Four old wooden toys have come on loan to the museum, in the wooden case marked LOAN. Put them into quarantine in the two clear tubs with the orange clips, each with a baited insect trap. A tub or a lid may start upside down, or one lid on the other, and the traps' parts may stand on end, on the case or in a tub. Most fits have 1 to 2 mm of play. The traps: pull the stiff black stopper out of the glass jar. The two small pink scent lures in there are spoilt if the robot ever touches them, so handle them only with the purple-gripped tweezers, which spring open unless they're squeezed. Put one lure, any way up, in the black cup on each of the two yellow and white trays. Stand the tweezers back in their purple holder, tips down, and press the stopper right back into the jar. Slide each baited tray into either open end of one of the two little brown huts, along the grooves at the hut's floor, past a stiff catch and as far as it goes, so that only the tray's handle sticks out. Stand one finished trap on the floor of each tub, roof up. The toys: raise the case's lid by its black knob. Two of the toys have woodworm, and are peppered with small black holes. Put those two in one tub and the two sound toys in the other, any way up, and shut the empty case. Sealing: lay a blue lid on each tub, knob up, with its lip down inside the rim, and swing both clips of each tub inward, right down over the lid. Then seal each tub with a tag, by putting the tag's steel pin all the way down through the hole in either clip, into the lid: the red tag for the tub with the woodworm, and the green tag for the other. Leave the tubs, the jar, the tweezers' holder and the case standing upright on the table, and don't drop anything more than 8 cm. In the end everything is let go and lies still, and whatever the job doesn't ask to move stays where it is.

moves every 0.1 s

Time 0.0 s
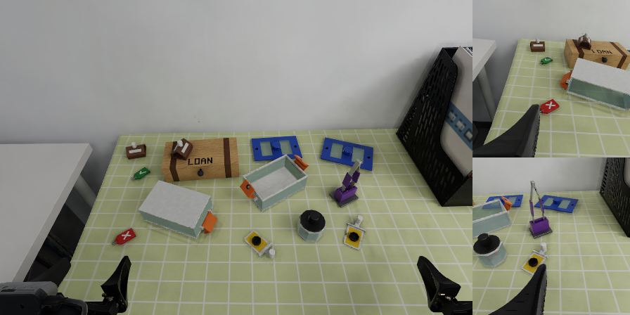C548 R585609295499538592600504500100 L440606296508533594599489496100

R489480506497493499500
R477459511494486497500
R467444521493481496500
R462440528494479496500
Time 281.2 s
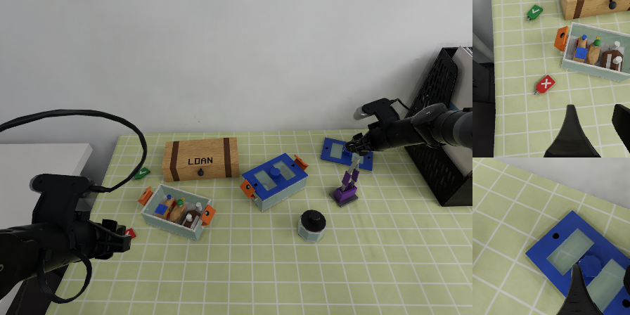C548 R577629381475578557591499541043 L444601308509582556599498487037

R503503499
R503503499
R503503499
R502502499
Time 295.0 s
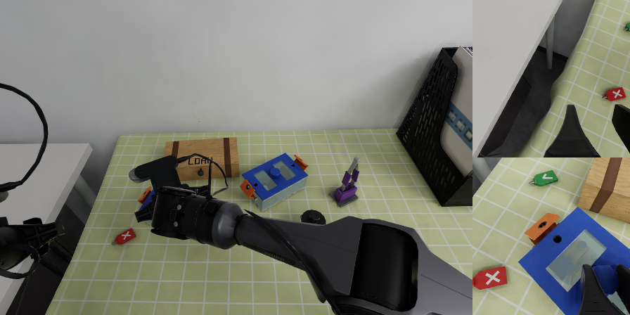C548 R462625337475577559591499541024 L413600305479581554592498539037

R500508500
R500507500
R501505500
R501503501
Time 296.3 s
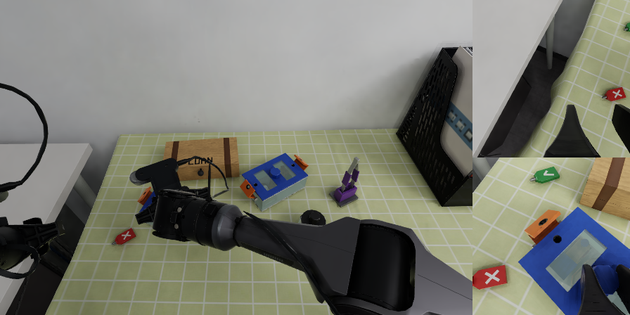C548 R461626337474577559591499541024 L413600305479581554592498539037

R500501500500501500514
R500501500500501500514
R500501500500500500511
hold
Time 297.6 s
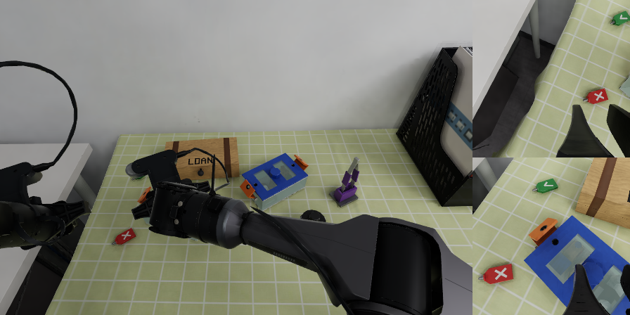C548 R463618335474576560591499541037 L420606315489587547593492537024

R518471488498502499500 L522510536496503493495
R514476490 L516507526498502495500
R522485490498502500500 L517508526498502494491
R533493488498503499500 L520509529497502493491
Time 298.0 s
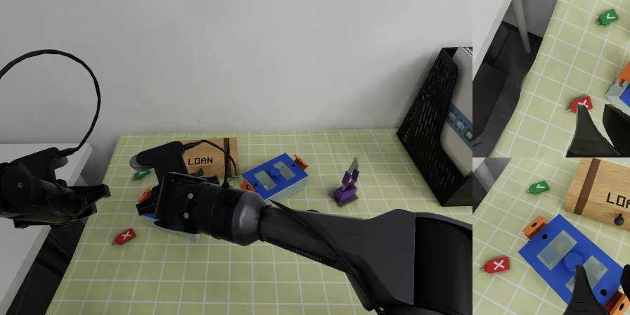C548 R469612332476577559592498540037 L426609325496590543593488534016

R541495488498504500500 L524511536496503492495
R528492493499503502500 L518507526497502494500
R527490495500503502500 L519508526497502494486
R533491496500503502500 L521510528496503493487
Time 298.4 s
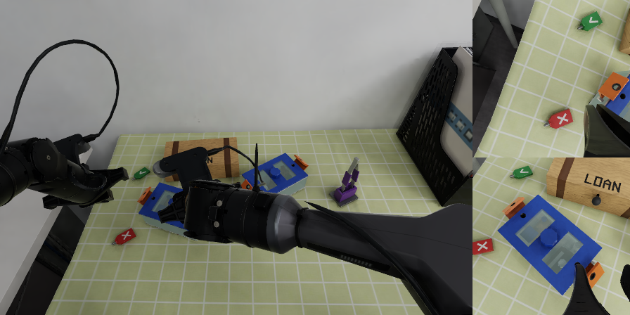C548 R480611328479579558593498537037 L432612335503592540593482533001

R541492495500504502500 L525512533495504491500
R530492498500504502500 L520509522495503493500
R530491498500504502500 L519513518495503494500
R534492496500504501500 L519518518495503495500
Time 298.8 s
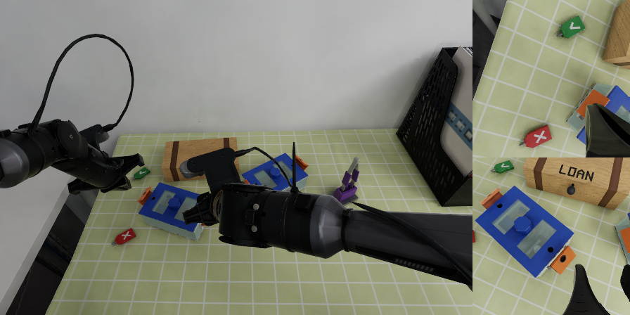C548 R491610326481579558594498534037 L437616344511593535592477532000

R542492494499504501500 L520523522495504494500
R530493497500503501500 L515516515497503496500
R530493497500503502500 L510507507498502497500
R534493495500504502500 L505501502
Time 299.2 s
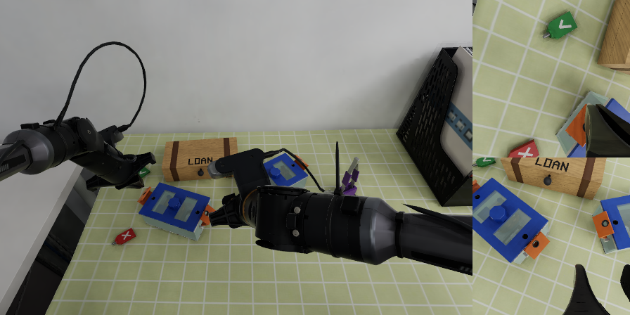C548 R502609324482579558595498531037 L441621349516594532591474531000

R542493493499504501500 L504499500
R530494497500504501500 L503500498
R530494496500503501500 L503500498
R534495495499503501500 L503500498
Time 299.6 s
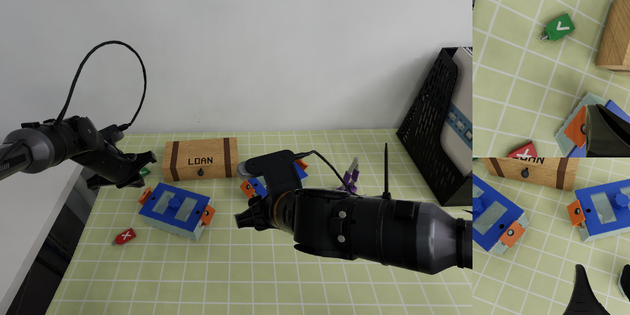C548 R513608322484580558596499528037 L441621349516593532591474531000

R542494493499504501500 L502500498
R530495496500504501500 L502500498
R530496494499503501500
R534497493499503501500
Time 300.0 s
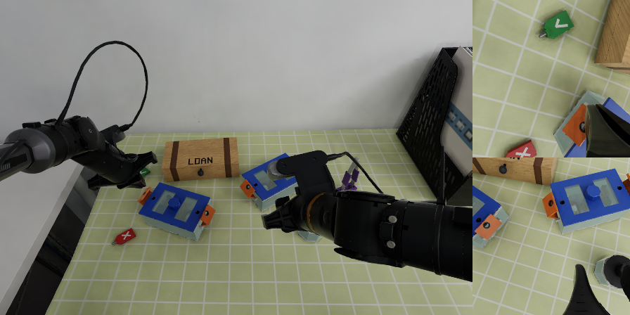C548 R524606320486580559597499524037 L442621349517594531592474530000

R542496492499504501500
R530497493499503501500
R530497493498503501500
R534497492498503501500
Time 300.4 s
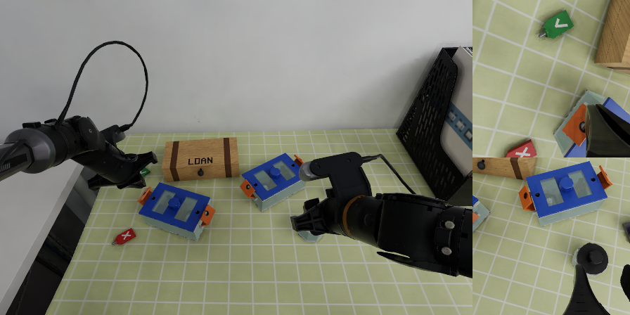C548 R536605317488580559598499521037 L442621349517594531592474530000

R541497491498504500500
R529498493499503500500
R530498493499503501500
R535498492498503501500
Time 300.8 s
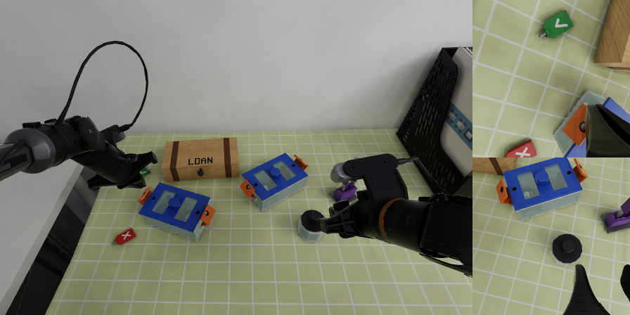C548 R547604315490581558598499518037 L442621349517594531592474530000

R542498490498504500500
R528498492498502500500
R529498492498503500500
R534499491498503500500
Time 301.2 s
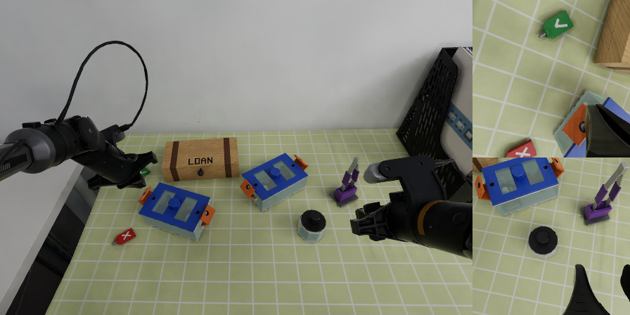C548 R557603313492581558599499515037 L442621349517594531592474530000

R541499489498504500500
R540499489498503500500
R535499490498503500500
R528500491498502501500
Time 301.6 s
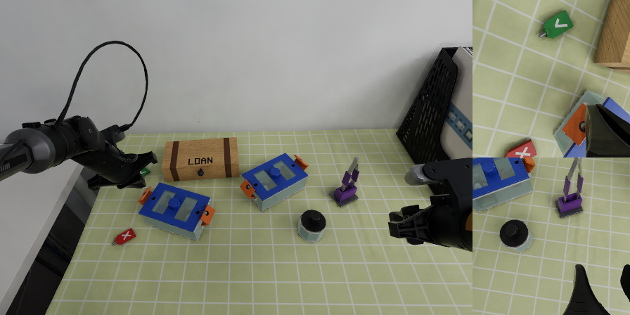C548 R570603311495581558599499511037 L442621349517594531592474530000

R520500492
R516500493
R513500494498501501500
R511500494
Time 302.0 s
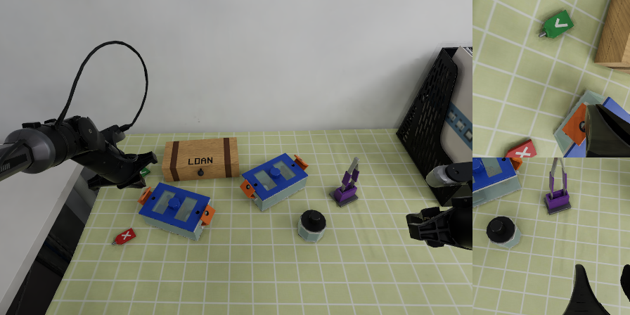C548 R576602310495582557600499510037 L442621349517594531592474530000

R509500494
R508500494
R507501494
R507501495499501501500
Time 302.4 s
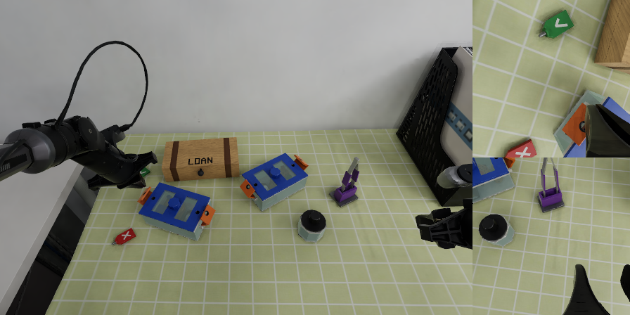C548 R580602309496582557600499509037 L442621349517594531592474530000

R506501495
R503500496
R500500496
R499500497
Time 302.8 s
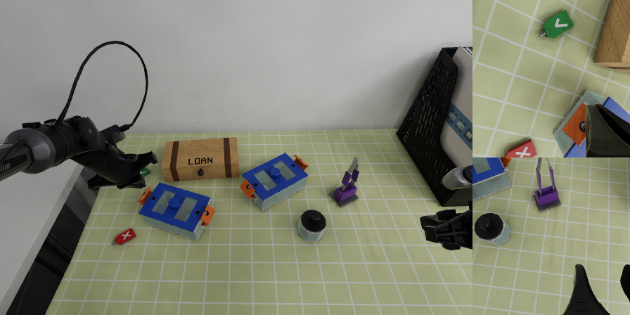C548 R581602308497582557600498509037 L442621349517594531592474530000

R499500497
R499500497
R498500497
R498500498
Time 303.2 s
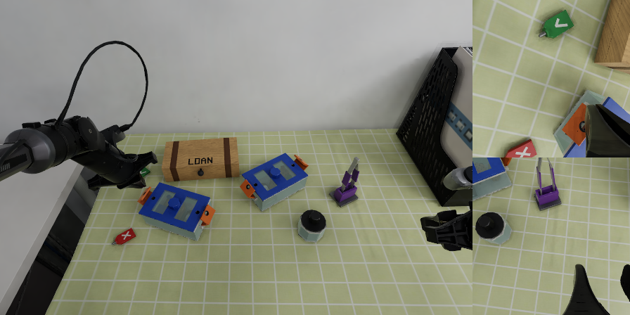C548 R581602308496582557600499508037 L442621349517594531592474530000

hold
hold
hold
hold
L502505498
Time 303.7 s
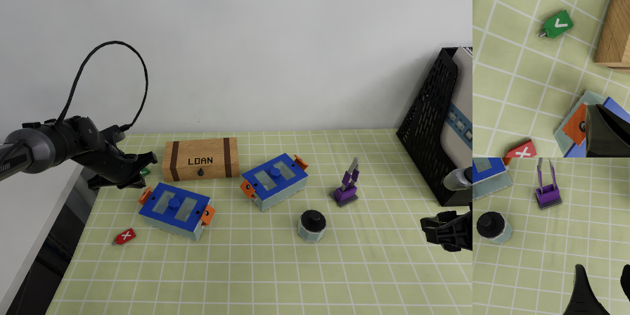C548 R581602308496583556600499508037 L442621348517594531592474530000

L505511496500500501500
L507511497
L506506501
L508504500
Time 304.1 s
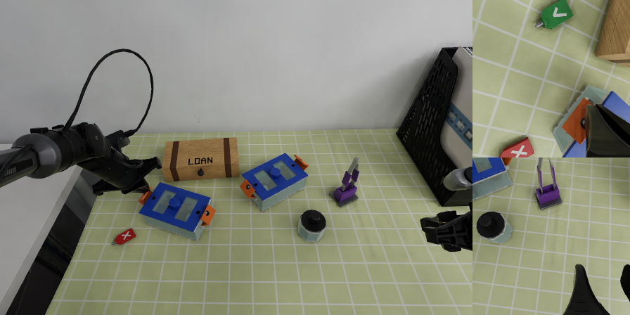C548 R581602308496583556600499508037 L444624347516594531592474530000

L512505495
L516508492499501501500
L518511490
L513513492497501500500
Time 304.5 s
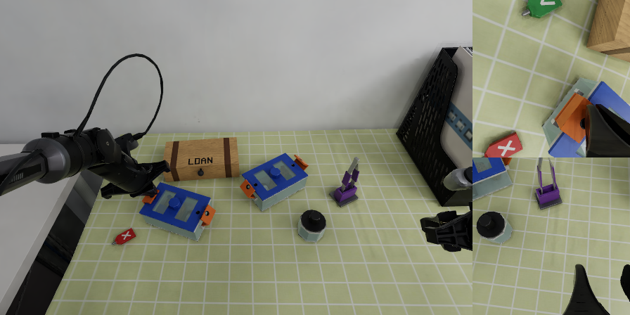C548 R581602308496583556600499508037 L449625345517594531592474530000

L508513493497500500500
L503511495
L502511495
L499492498499500501500
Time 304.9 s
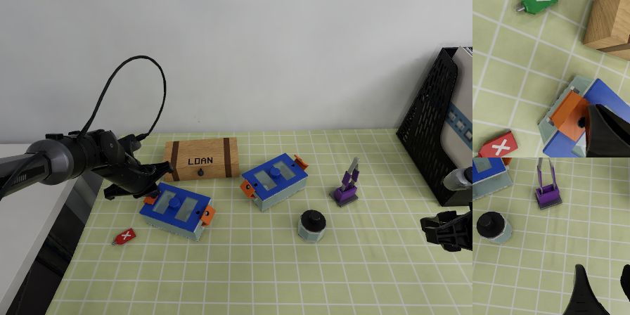C548 R581602308496583556600499508037 L450625345517594531592474530000

L496473501500500501500
L497475501
L497481503
L496493503
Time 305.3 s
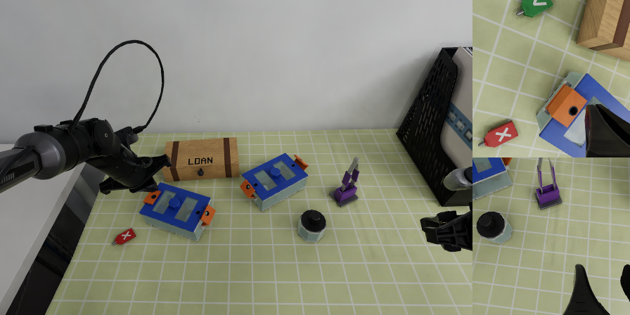C548 R581602308496583556600499508037 L450619344517594530592474530000

L496497503
L496497504
L497497503
L497498503
L498499502
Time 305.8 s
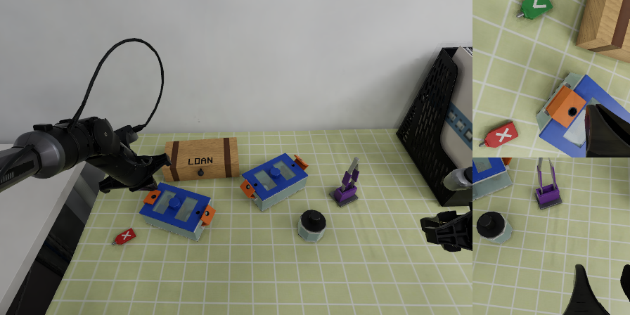C548 R581602308496583556600499508037 L450619345516594531592474530000

L499499502
hold
hold
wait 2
L511491495500500501500
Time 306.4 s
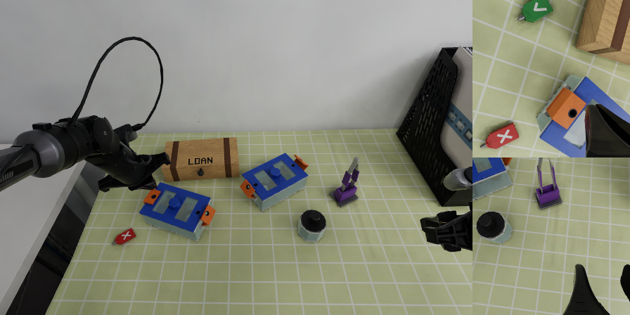C548 R581602308496583556600499508037 L450618345516594531592474530000

L523480490
L535482486501499502500
L541488484501499502500
L537496485501499502500
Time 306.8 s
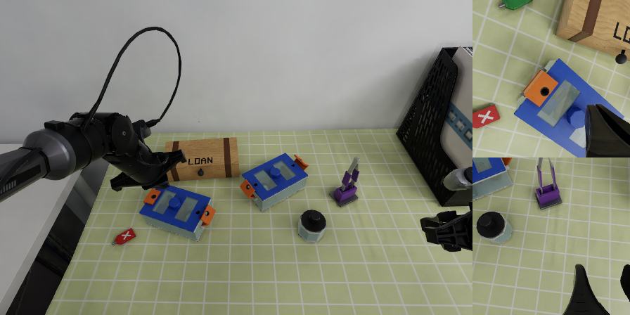C548 R581602308496583556600499508037 L460613341514594532592476531000

L537500483501499503500
L538502481500499503500
L535502483
L535502483501498502500
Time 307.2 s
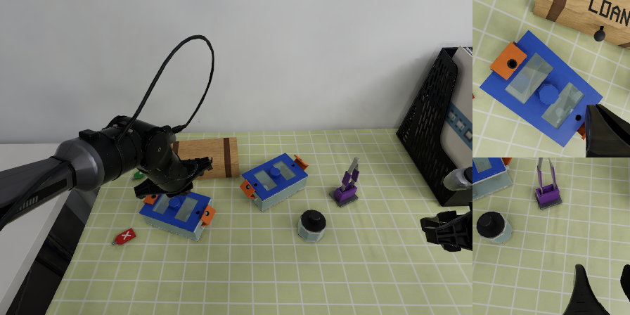C548 R581602308496583556600499508037 L472613336510594533593479531000

L534502483
L533501484501498502500
L523501489
L514508494
